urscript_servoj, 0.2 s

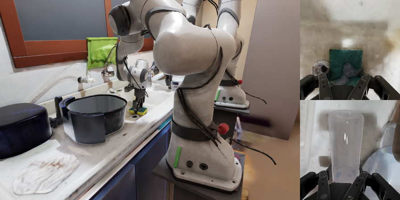R joints -14 8 5 -153 -48 152 21, 379 -399 31, -6 -33 -94, 26 -92 31, 65. L joints -21 57 -22 -96 46 148 -81, 497 -128 -98, 11 2 -99, 14 -99 -1, 70. Camera -123 747 384, 48 -80 -35, -86 -51 -1
servoj([-0.2525, 0.1471, 0.0909, -2.6695, -0.8461, 2.6598, 0.3625]) # right
rq_move(67) # right
servoj([-0.3641, 0.9944, -0.3814, -1.6778, 0.8012, 2.5759, -1.4146]) # left
rq_move(52) # left

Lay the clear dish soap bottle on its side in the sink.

servoj([-0.2521, 0.0780, 0.1167, -2.6879, -0.7588, 2.6295, 0.2498]) # right
rq_move(181) # right
servoj([-0.3285, 0.8834, -0.4084, -1.7936, 0.7891, 2.5773, -1.4059]) # left
rq_move(169) # left
